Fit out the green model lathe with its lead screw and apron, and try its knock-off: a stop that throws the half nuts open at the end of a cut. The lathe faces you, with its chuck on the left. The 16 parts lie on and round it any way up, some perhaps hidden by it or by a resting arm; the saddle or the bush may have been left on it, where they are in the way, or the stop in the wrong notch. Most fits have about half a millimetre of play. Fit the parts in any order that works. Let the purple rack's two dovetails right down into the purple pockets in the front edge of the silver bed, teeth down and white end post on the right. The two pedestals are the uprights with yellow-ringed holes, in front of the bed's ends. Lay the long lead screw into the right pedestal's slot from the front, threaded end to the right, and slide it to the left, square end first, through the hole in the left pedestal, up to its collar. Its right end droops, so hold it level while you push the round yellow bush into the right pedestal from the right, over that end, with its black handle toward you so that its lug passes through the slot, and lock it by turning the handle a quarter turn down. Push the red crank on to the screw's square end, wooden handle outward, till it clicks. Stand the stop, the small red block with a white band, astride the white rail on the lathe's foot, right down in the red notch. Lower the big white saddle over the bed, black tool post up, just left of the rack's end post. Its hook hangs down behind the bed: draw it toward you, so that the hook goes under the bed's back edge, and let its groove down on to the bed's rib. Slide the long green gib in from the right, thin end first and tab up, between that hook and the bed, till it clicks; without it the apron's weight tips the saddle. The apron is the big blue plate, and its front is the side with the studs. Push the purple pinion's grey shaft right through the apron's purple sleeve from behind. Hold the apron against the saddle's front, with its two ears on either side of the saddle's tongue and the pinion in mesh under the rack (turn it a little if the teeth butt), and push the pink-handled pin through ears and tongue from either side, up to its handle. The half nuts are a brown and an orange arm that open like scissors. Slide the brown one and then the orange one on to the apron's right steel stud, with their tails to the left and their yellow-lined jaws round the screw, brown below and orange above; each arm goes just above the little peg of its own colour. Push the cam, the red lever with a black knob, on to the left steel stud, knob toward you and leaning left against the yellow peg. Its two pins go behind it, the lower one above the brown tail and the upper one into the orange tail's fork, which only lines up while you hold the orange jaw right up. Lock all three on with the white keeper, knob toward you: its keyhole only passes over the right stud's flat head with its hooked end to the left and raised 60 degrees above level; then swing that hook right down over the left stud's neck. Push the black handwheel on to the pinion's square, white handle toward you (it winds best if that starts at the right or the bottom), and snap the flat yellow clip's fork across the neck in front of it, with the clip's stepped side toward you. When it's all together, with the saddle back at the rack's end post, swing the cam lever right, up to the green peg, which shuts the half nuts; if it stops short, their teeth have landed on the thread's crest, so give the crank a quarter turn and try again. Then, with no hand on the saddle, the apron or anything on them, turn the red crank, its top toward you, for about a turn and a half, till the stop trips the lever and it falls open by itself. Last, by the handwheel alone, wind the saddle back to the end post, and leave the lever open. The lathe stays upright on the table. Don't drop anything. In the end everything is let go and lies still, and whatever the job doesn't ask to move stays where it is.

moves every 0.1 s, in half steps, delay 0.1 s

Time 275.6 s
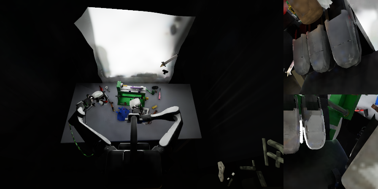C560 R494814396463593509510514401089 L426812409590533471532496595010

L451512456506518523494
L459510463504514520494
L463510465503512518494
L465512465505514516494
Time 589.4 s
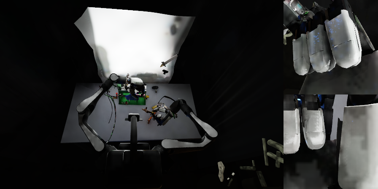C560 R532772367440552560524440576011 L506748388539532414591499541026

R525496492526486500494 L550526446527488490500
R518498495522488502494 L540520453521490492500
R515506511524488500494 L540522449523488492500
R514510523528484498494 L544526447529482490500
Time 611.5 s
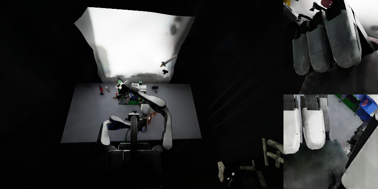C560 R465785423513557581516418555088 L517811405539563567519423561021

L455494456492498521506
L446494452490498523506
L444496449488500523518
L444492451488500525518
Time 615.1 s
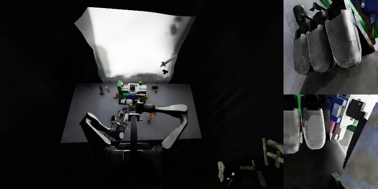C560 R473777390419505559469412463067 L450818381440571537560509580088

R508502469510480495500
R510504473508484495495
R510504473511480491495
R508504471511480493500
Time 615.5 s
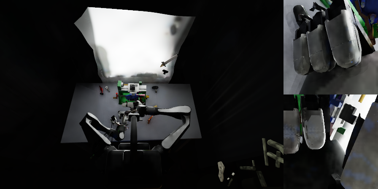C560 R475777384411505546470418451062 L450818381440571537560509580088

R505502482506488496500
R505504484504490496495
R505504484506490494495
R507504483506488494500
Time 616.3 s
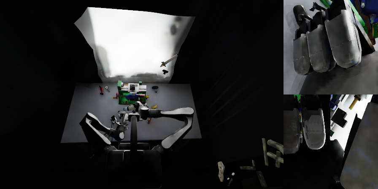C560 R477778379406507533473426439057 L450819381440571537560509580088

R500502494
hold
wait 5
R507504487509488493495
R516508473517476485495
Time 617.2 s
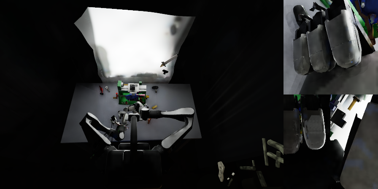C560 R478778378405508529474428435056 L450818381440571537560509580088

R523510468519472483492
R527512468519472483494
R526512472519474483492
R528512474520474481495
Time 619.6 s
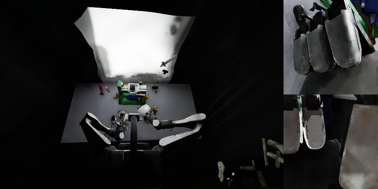C560 R513795367459590487545507411031 L450818381440571537560509580088

R533512511518478473500
R531510510520478475500
R531510508518478473500
R531510508518478473500
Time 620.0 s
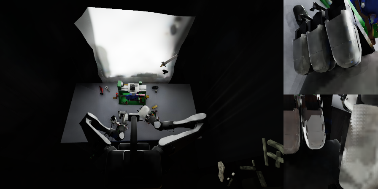C560 R518796369479598495561509421031 L450818381440571537560509580088

R525508508518478475500
R526510506516478477500
R518506505509486485500
R518506505509488485500
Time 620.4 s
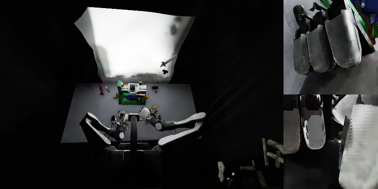C560 R522797370493600504574508433031 L450818381440571537560509580088

R516506505513484483500
R516508503511484485500
R516508501509482483500
R518506503514480479500
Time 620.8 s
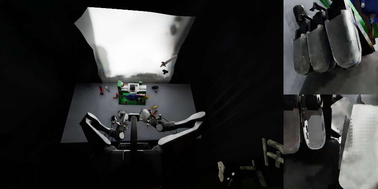C560 R524798370503599512582504443031 L450818381440571537560509580088

R514506501509486485500
R508506501502494494500
R506502504
R506500504
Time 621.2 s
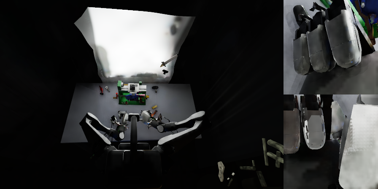C560 R525799370508598517586501449031 L450818381440571537560509580088

R504500502
hold
hold
R498518498
R494530494
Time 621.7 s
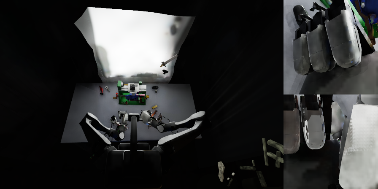C560 R526800370509598517586501449031 L450818381440571537560509580088

R491534489
R491528491
R492524495
R494520496
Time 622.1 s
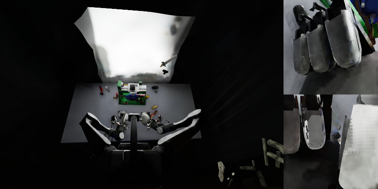C560 R525806368509598516586500449031 L450818381440571537560509580088

R494516496
R496514496
R496514498
R496514498
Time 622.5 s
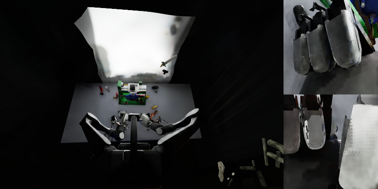C560 R524809367509598516586500449031 L450818381440571537560509580088

R496510498
R498504500
hold
hold
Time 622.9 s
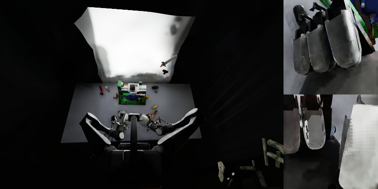C560 R524810367509598516586500449031 L450818381440571537560509580088

hold
R500500500502502500471
R500500500502502500471
R498500498500500500484
R498500500500500500490
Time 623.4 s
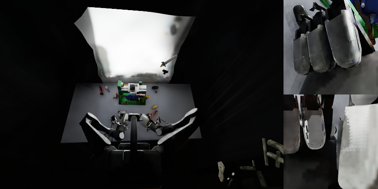C560 R524810367509598517586501449014 L450818381440571537560509580088

R500500500500500500490
R500500500500500500490
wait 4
R500474498
R498448498
R515446513498512502490
R532454533498522506490
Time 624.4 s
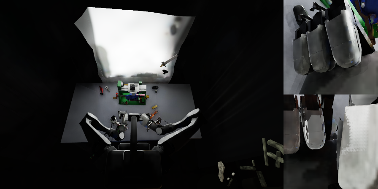C560 R524804367509599514584500446014 L450818381440571537560509580088

R545472546495530510490
R552480558497536512490
R542480553497536516490
R531476545499534518490
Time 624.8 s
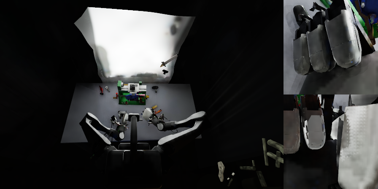C560 R532801375502600507569503428014 L450818381440571537560509580088

R512472531496530522490
R496470522494528528490
R485466515494526530490
R479466510494524530490
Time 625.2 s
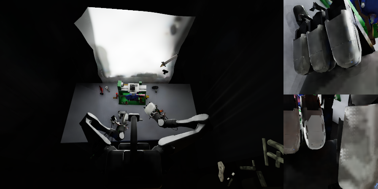C560 R532796379486599503552510415014 L450818381440571537560509580088

R471464506492522531490
R466462499492518531490
R464462499489516533490
R466466497487516533490
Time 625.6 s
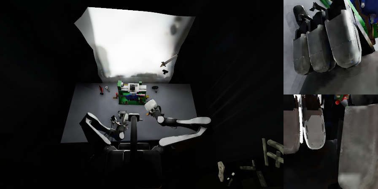C560 R526789380464593498536512408014 L450818381440571537560509580088

R476472504486518531490
R483476509486518531490
R491480517484518531490
R498486520482516529490
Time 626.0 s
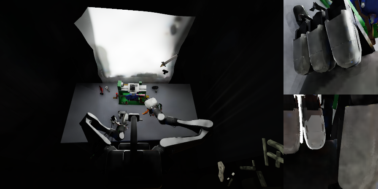C560 R521785379443582492523507403014 L450818381440571537560509580088

R500486524482518529490
R502486526482518529490
R496488522482516529490
R496490520482516527490
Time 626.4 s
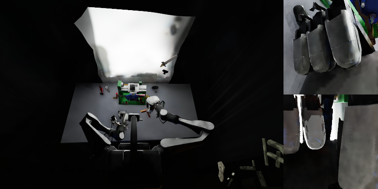C560 R520783383427567489510496401014 L450818381440571537560509580088

R499494514489510517490
R499500512487512517490
R495504508480516523490
R497510510478520522490
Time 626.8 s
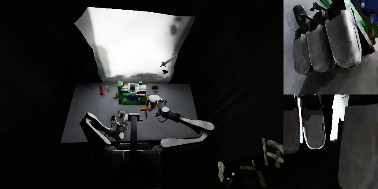C560 R519782385416554490502485401014 L450818381440571537560509580088

R499514510480522521490
R501510508487514511490
R502506504496504502490
hold
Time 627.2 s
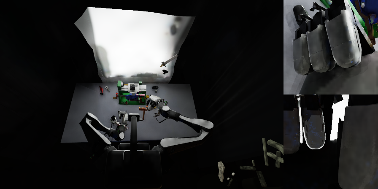C560 R518784385411545493494474404014 L450818381440571537560509580088

hold
hold
hold
R500506502491512509490
R498512506480520519490
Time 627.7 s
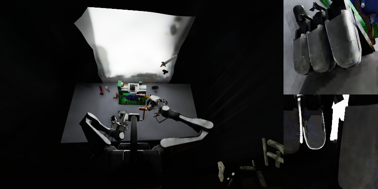C560 R518784386409541495492472404014 L450818381440571537560509580088

R499518508477524518490
R499518512478526518490
R501518512480526519490
R503520512478526518490
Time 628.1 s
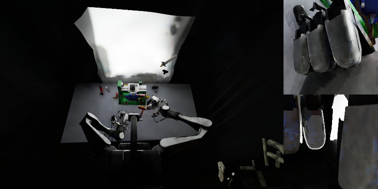C560 R517787388404527507481456412014 L450818381440571537560509580088

R505520514478526518490
R507518517481528517490
R509520517481528517490
R509520517481528517490
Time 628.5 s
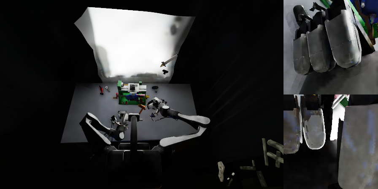C560 R518790391404516523472440425014 L450818381440571537560509580088

R513522519483530517490
R513522519483530515490
R515526517483530515490
R513524517483532515490
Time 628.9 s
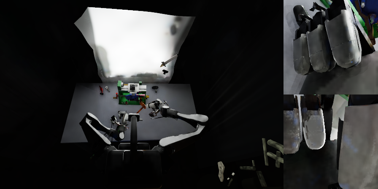C560 R520794395410509543465428441014 L450818381440571537560509580088

R509528511483530515490
R504528506483530515490
R496532494481528515490
R489532487481528515490
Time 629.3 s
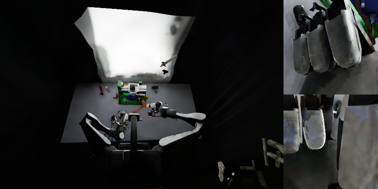C560 R522799397421505562462417459014 L450818381440571537560509580088

R487532483479528514490
R485532483479528516490
R485524491482526519490
R482520497482526519490
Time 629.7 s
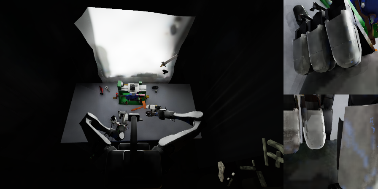C560 R521805395436506577466408479014 L450818381440571537560509580088

R480508504484524521490
R477500508488518519490
R479496510491514517490
R483496511493510515490
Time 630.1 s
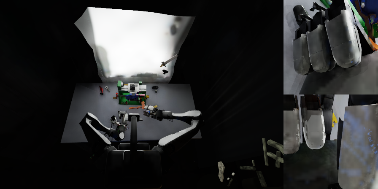C560 R517806395447507584476403493014 L450818381440571537560509580088

R483496511493510513490
R485496511493510513490
R483496511493510513490
R487496509495508512490
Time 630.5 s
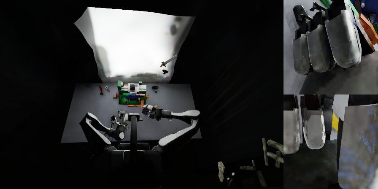C560 R515806397453508588484401500014 L450818381440571537560509580088

R492496505498502506490
R496498504
R500498504
hold
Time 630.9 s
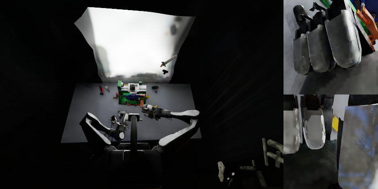C560 R514806398454508588487401502014 L450818381440571537560509580088

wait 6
R495494508492498497490
R493490517484496495490
R498488532492500497490
R503494532
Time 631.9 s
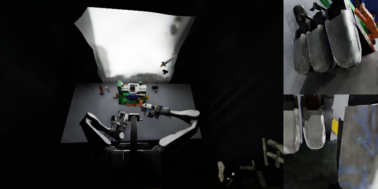C560 R512804400452513586486401507014 L450818381440571537560509580089

R504500524
R503502512
R501500512
R499502512
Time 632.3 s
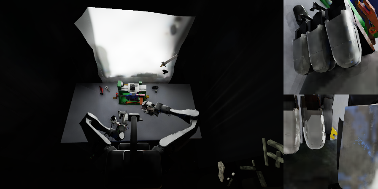C560 R513804404452514587485401507014 L450818381440571537560509580089

R499500516
R501502516
R501502512
R502502506
